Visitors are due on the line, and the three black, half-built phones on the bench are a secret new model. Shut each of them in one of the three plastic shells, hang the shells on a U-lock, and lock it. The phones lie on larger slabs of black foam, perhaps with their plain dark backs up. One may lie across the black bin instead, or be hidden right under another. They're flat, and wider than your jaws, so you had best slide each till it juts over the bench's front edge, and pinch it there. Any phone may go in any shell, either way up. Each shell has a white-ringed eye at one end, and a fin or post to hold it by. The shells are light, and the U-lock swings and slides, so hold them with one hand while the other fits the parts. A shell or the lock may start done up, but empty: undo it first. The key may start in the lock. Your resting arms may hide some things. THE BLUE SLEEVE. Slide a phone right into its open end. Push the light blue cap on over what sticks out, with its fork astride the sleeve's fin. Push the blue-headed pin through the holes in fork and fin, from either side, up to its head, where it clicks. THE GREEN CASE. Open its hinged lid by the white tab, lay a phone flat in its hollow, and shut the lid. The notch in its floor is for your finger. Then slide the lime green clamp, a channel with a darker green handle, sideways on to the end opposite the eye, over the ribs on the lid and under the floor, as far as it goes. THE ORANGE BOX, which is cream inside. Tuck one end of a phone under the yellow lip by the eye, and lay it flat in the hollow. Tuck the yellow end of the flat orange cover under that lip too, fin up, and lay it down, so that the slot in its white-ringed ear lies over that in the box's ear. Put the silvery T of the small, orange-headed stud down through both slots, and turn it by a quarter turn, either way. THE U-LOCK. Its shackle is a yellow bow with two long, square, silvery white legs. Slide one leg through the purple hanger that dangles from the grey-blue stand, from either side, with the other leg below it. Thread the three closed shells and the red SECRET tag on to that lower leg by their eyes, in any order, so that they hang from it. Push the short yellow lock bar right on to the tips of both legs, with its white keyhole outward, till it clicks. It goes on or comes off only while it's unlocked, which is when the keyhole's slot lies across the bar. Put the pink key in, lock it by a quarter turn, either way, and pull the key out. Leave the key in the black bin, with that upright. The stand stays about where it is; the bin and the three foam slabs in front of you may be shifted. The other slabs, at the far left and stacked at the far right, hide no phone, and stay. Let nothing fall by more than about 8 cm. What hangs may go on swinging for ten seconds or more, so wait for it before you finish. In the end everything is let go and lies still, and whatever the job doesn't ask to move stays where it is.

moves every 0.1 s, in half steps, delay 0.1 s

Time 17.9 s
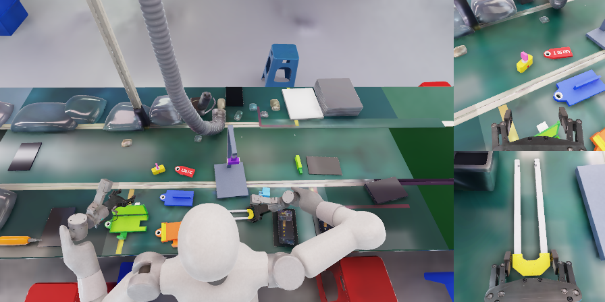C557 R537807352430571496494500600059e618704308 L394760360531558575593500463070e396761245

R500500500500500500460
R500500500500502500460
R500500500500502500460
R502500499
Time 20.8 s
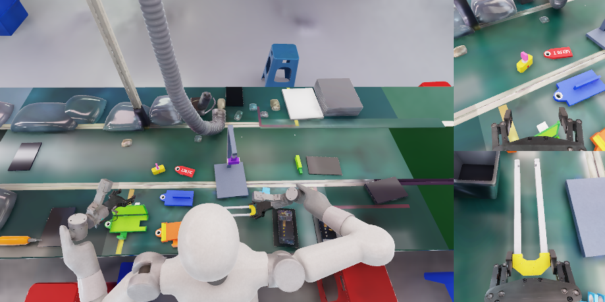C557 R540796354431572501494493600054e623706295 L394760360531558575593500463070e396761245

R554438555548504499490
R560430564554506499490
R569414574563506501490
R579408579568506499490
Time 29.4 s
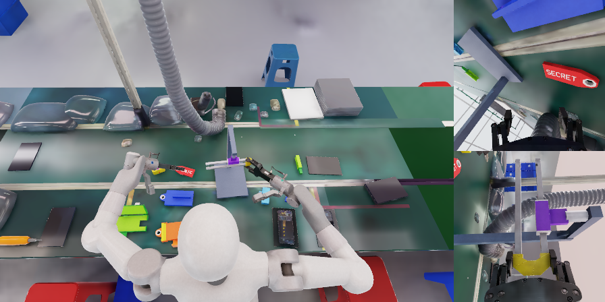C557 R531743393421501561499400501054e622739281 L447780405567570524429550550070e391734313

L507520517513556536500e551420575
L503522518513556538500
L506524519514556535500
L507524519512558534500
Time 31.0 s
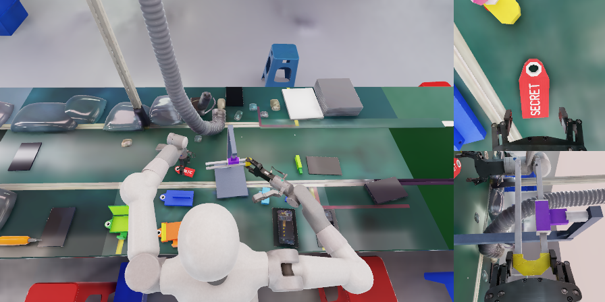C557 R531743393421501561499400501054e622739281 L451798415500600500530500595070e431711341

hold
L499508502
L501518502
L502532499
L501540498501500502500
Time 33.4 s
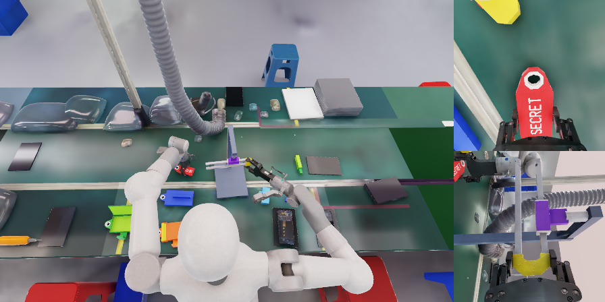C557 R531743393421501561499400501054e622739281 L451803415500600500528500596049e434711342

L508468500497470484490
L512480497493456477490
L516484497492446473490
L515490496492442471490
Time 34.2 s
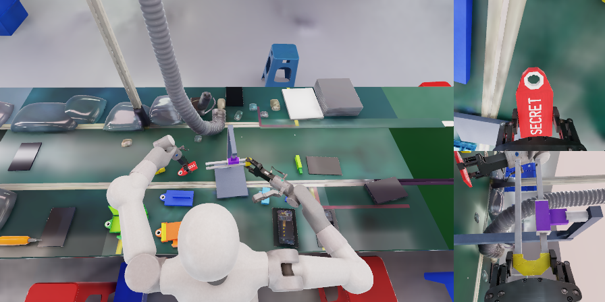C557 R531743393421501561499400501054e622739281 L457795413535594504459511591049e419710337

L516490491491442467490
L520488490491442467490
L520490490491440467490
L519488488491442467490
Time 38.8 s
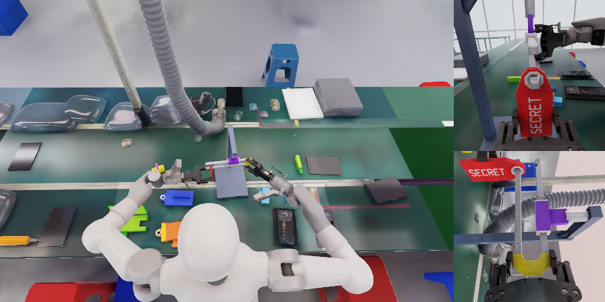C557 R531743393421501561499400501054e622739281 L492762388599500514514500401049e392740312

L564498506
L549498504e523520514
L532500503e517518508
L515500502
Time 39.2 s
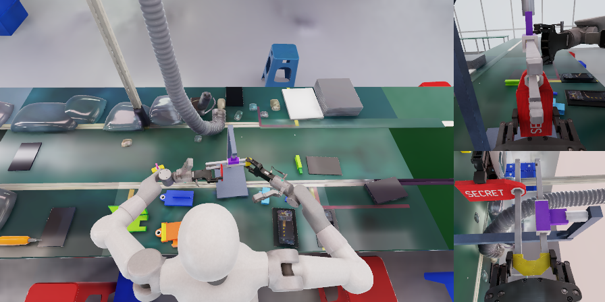C557 R531743393421501561499400501054e622739281 L503762389599500513513501401049e397743316

L504500501
hold
hold
L500500500500500500522
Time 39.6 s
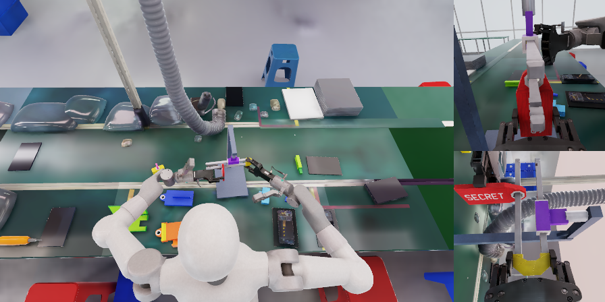C557 R531743393421501561499400501054e622739281 L504762389599500513513500401049e398744316

L500500500500500500522
L500500500500500500518
L500502500500500500505
hold
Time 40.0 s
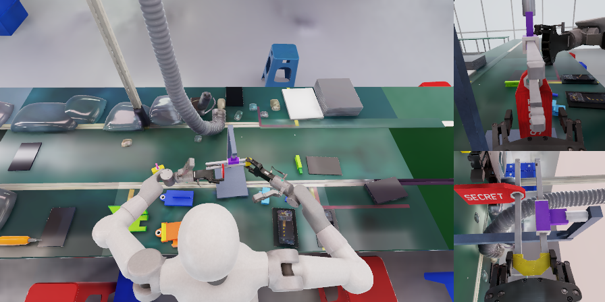C557 R531743393421501561499400501054e622739281 L504762389599500513513500401069e398744316

hold
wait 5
R500500500498500501518 L487500498
R500500500498500501518 L476500497
R500500500500500500515 L457500496
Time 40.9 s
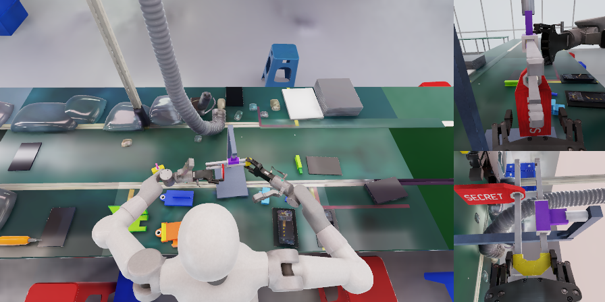C557 R531743392421501561499400501055e622739281 L504762389599500513513500401069e397744316

L446498493
L455500496
L472498498
L487498498
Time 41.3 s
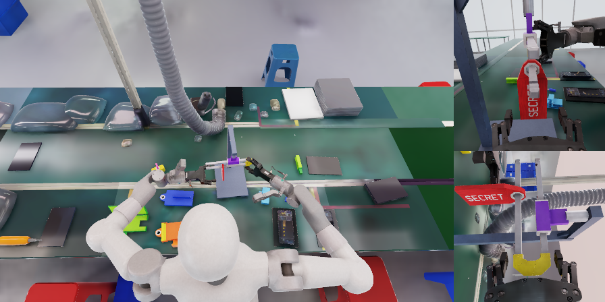C557 R531743392421501561499400501070e622739281 L494762388599500513513500401069e393742312

L494498500
hold
hold
R510500493 L495504489501500502496
R520500484 L488508479500500506500
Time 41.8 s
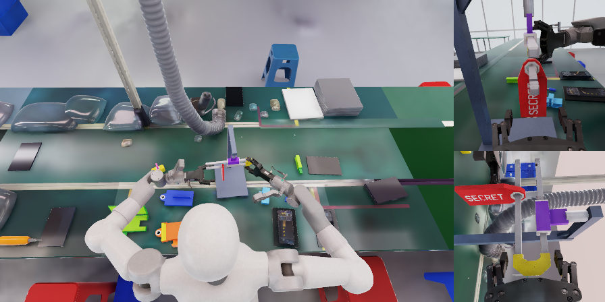C557 R531743392421501561499400501070e622739281 L493762388599500513513500401069e393742312

R534504473 L473520456498500515484
R542508467 L463530436496500522486
R538522474492504494500 L450538414496500530472
R529536483485506490500 L441544398496502537479
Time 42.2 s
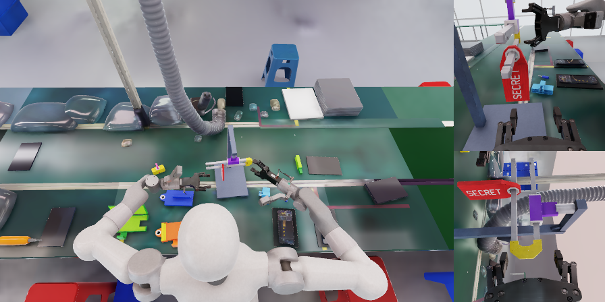C557 R539741388421500562500400500070e625728276 L487767377598513513513501401051e385737302

R530552495477512484464 L435544392496502537484
R535560505470518482464 L435544392496500537494e460452397
R543574511462524476460 L435544392495500535500e470452398
R550586513454528470460 L438542393497500532500
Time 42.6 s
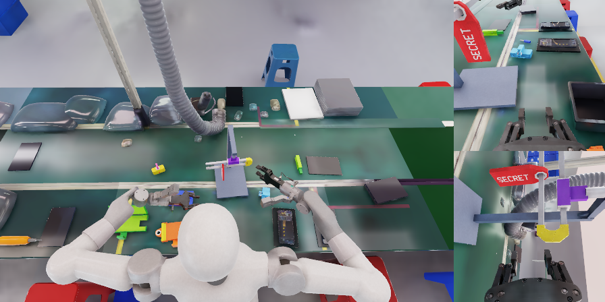C557 R546753388430523568488403521035e626726271 L474777355591539511511502401031e376726284

R549586504452528470471 L440540407496500528500
R548582499452526470489 L444538416496498522500
R549578482449524475500 L438542414495498520500
R551572468446524480500 L431544407493498521500
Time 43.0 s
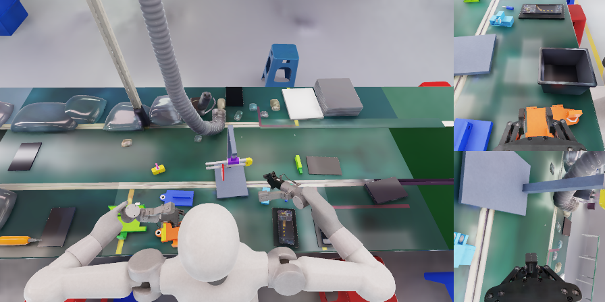C557 R557771388453560565478421558000e627720275 L461785336582556510511502401031e373715266

R556564455444524485500 L432542409495498520500
R558560442442524486500 L436538415495498518500
R561558437443524490500 L446532430496496514500
R560556435443524490500 L459526445497496511500e516452477
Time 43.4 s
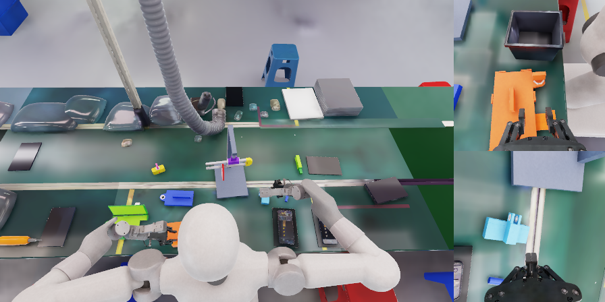C557 R568785377470587539486455588000e626710282 L448793318574567509511501401031e376703254

R556554440447522490500 L474518462496498507500e510466491
R551550446451520489500 L484512473
R543542456462516490500 L493504490
R534532465471512492500e489484534 L495502497
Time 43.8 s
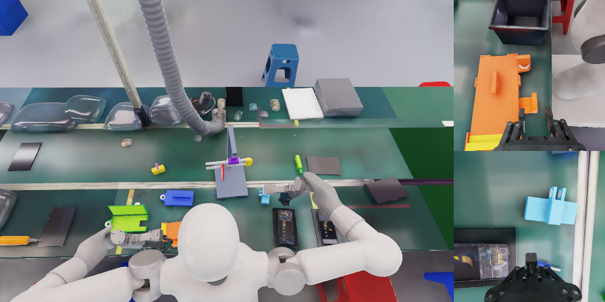C557 R579795366479597509499490600000e624701291 L443796311571570509512500401031e378697251

R521524473478508496500
R514516483487504498500
R508508491494502500500
R503502497
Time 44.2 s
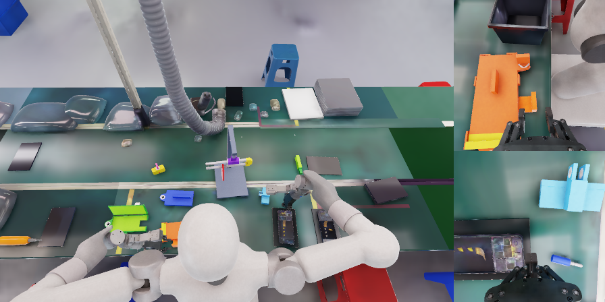C557 R583799361482598497504503600000e622698296 L443796311571570509512500401031e378697250

hold
hold
hold
L506508500
L515514502501500502500
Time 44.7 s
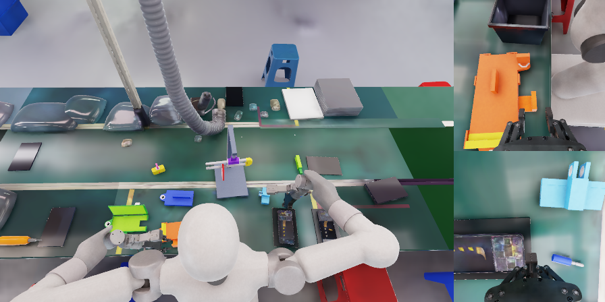C557 R583799361482598497505504600000e622698296 L443797311570570509513500401031e378697251

L523522502
L529524500
L527524500
L525522501
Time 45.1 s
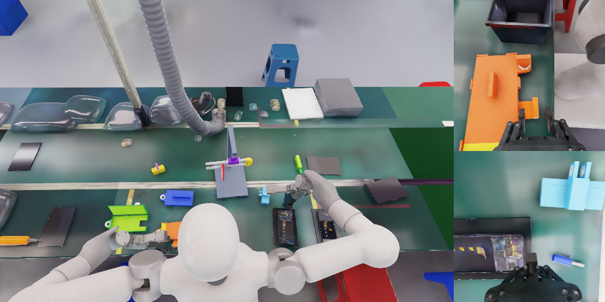C557 R583799361482598497505504600000e622699296 L447801312570571510513501401031e376700253

L521518500
L516514499
L508506500500500500469
L504502499500500500469
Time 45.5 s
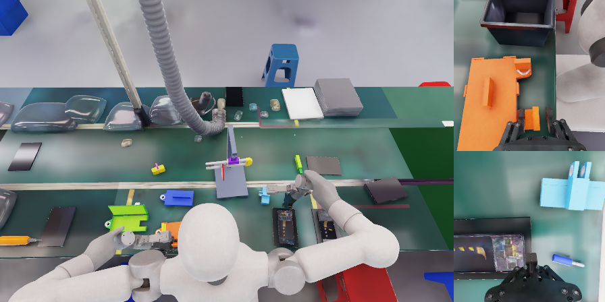C557 R583799361482598497505504600000e622699296 L450804312570571509513501401025e375703256

L501502498500500500481
L501500498500500500493
L501500498500500500493
L502500499500500500493
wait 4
R500512500
R502522499
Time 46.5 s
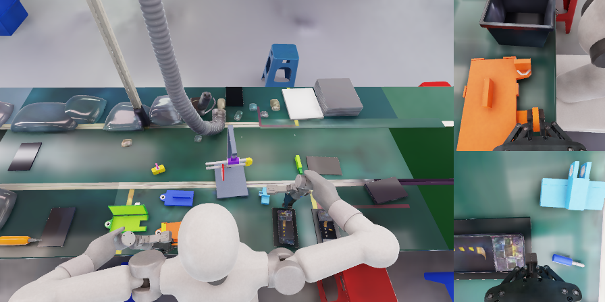C557 R583800361482598497505504600000e622699296 L450804312570571510513501401008e375703256

R504530501
R504532501
R504530499
R501526498
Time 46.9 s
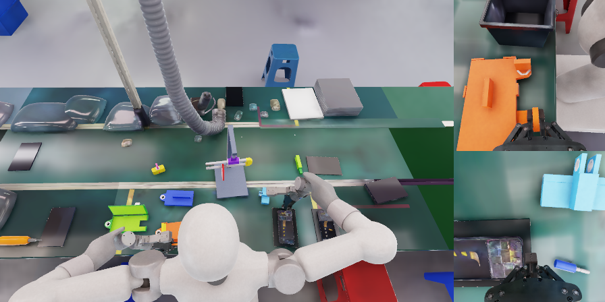C557 R584805361482598497505504600000e622699298 L450804312570571510513501401008e375703256

R499514496
R500506492
R498508494e506516492
R500512500e503516497
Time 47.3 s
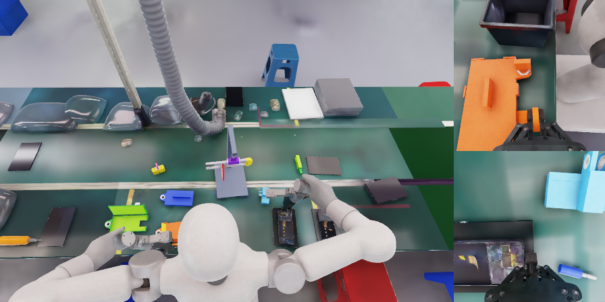C557 R584808360482598496504504600000e622700299 L450804312570571510513501401008e375703256

R498508492498502501514
R501500489499502498510
R502498487499500498517
R500498487500500500511
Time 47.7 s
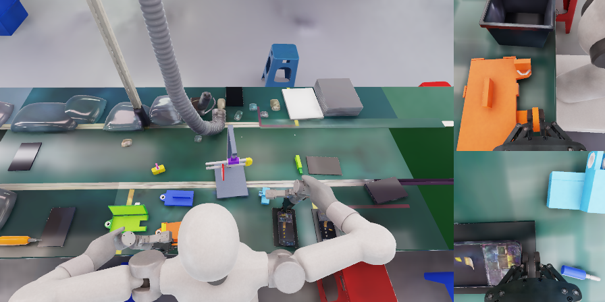C557 R583809359482598496505505600010e623702298 L450804312570571510513501401008e375703256

R500498485500500500517
R500498485500500500512
R500500485500502500517
R500500485500502500512
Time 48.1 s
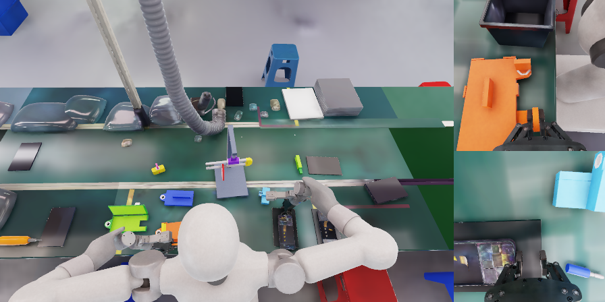C557 R583808357482598497505504600028e624703294 L450804312570571510513501401008e375703256

R500500485500500500517
R500502485498500501512
R499502484498500501517
R500502485500500500512
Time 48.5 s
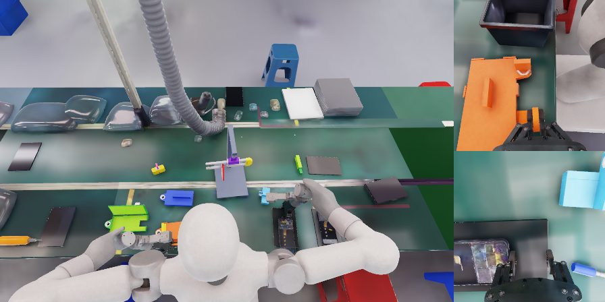C557 R583807354482598497505504600048e625704291 L450804312570571510513501401008e375703256

R499504484500502500517
R499504484500502500512
R501504489498500501507
R500504492
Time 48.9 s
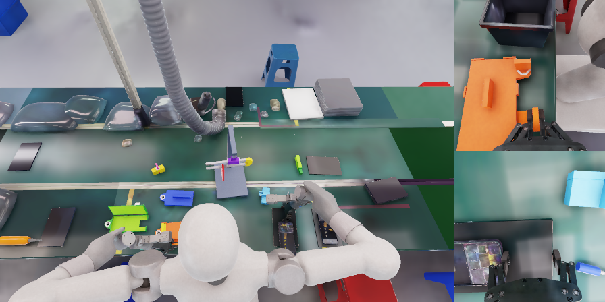C557 R583807353482598498505503600066e625706288 L450804312570571510513501401008e375703256

R499506490
R499506490
R500504492
R500504492
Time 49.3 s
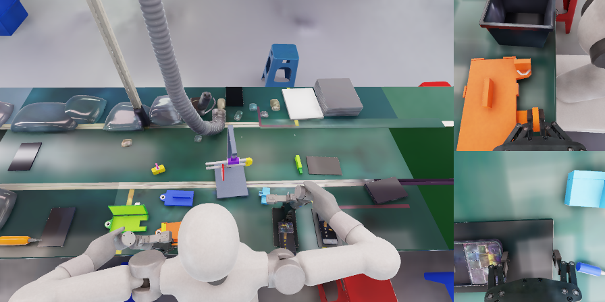C557 R583808352482598497505504600066e625706289 L450804312570571510513501401008e375703256

R501502496
hold
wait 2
L500486500
L500472500
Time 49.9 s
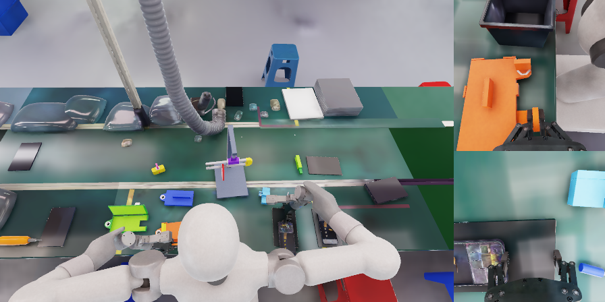C557 R583808352482598497505504600067e625706289 L450804312570571509513500401008e375703256

L499448502
L497432505
L488432510500502500493
L481440512496502499493
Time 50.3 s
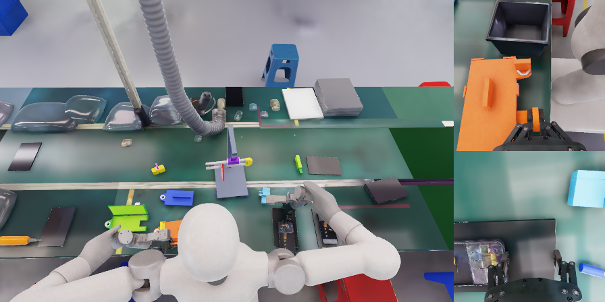C557 R583808352482598497505504600067e625706288 L450794311570571508513499401008e377698251

R500488500 L457442519489502497493
R500474500 L436442525484504496493
R497460505504500501500 L424440532482504495493
R492450517511498503500 L427436534481504493493
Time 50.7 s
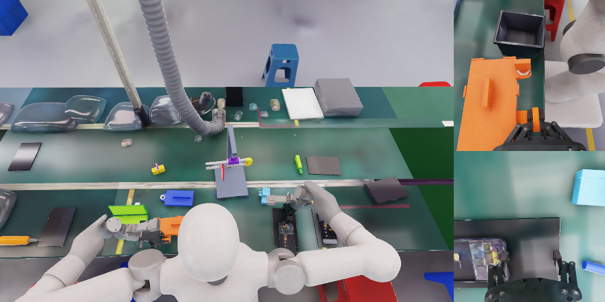C557 R583805350482598495505506600067e626708286 L441782313573568497509486401008e378697249

R477452529525490514500 L443442541487500498493e491510526
R469456536535484519500 L461448547490496501493e491508528
R455456540548480528488 L485454550493494504493
R447454547558476533488 L503454560498490507493
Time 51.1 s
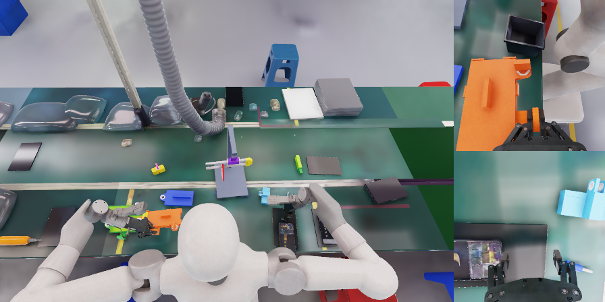C557 R579798354473596510495489599065e626719274 L432771321574567490510475404008e376700254

R444454545558476535484 L524450570501486512493
R446454545558476535490 L536450581504484515493
R448454542558474533494e478542459 L538454572508488514493
R452456541556474534500e483534478 L532460561507490510493
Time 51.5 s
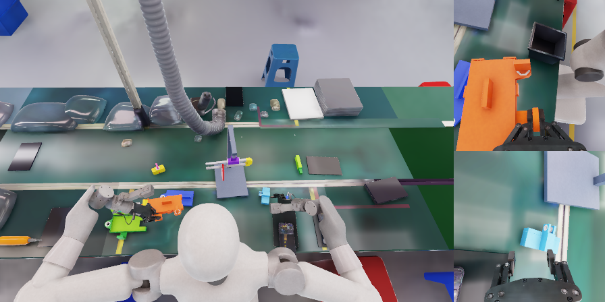C557 R566788363445575538484446583048e622736260 L436763335568574497523475406008e374707260

R452460537555474530500 L522472541504494507493
R450458535554476528500 L517478529505496503493
R440454530552472520500 L506486515
R434452530550470513500 L502492506
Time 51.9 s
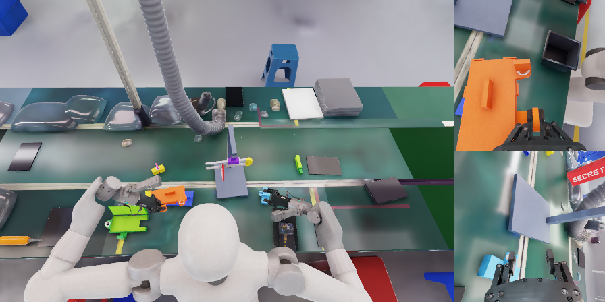C557 R554781368423544547484416551047e618744259 L440758342564577502529478407008e373713267

R425446522546470501500 L501494502
R419444515543472490500 L501494502
R398436507548466478500 L499494502
R384432500552462470500 L499494502
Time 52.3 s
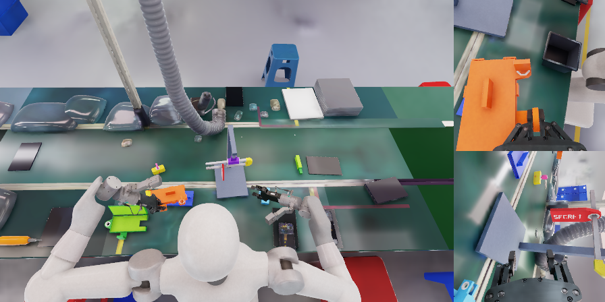C557 R538773371415534540471406518047e614753268 L440758343564577502529479407008e373714267

R377426498552462470500 L499496502
R377426498551462468500e488504608
R377426498553460468500e480498625
R379428498555460467500
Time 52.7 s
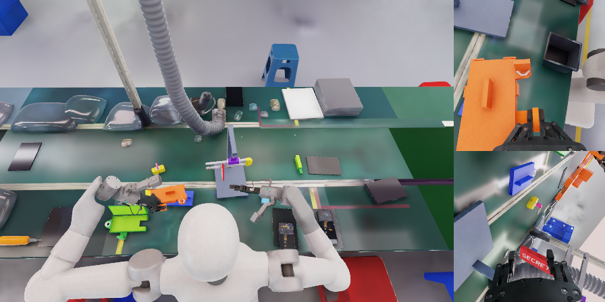C557 R513763369414543529450417475047e611756287 L440758343564577503529479407008e373714267

R374426497555460467500
R374424497553460468500
R380426497549462469500e428444646
R389432499548464472500e428422631
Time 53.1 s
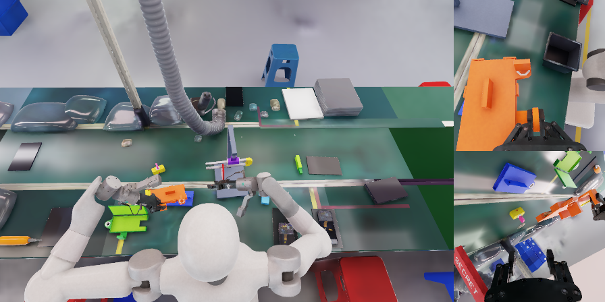C557 R488751368419555523446447435047e598754314 L440757343564577503529479407008e373714267

R410442499540462474500
R422450496531462477500
R439456497521458479500
R450460494513454480500e488322558
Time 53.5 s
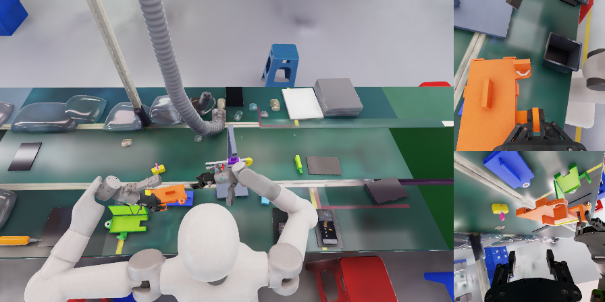C557 R472744367425564518457474414047e585742334 L440758343564577503529479407008e373714267

R474466503510456476500e486318539
R481468506508458477500e465344525
R482472501504456478500e449364517
R482474497502452479500e435368506
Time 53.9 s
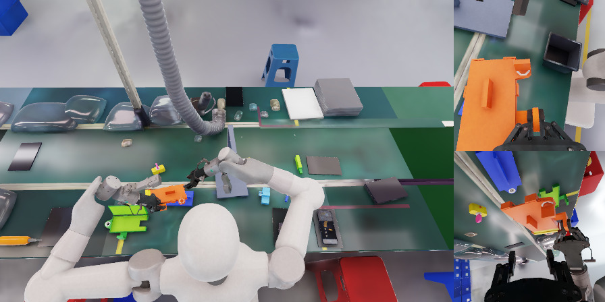C557 R463739364432573496486482403047e580711342 L440758343564577503529479407008e373714267

R487486491501452481500e431378499
R490496488501452481500e426394495
R499516490500462487500e446438495
R502530487499474496500
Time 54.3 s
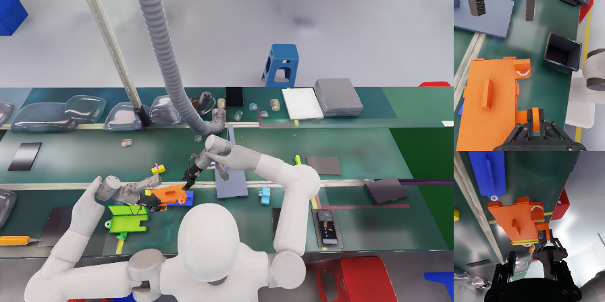C557 R461739361445580475516481403047e569693343 L440758343564577503529479407008e373714267

R509546481498484501500
R512552476497488505500
R511540482497492505500
R507524490497496503500
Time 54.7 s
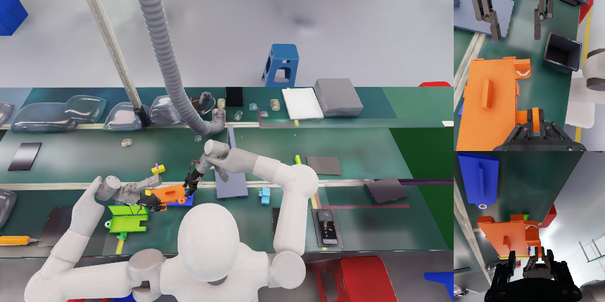C557 R463748357448579468528480406047e568694344 L440758343564577503529479407008e373714267

R501508496
hold
R499494502
R499494502
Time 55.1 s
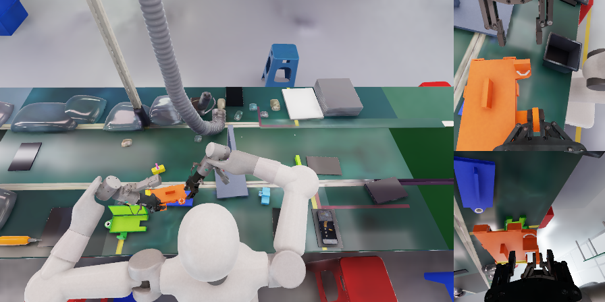C557 R463751356448578466529479407047e569696344 L440758343564577503529479407008e373714267

R499494502
R501494502
R501494502
R500496500
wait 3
R494508495
R488516493
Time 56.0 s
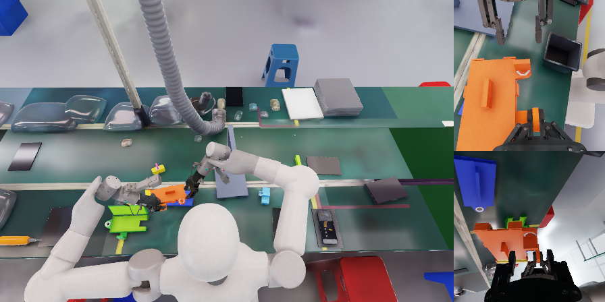C557 R463751356448578466529479407047e569696344 L440758343564577503529479407008e373714267

R482526487501498498500
R478530481
R480530483
R483530486
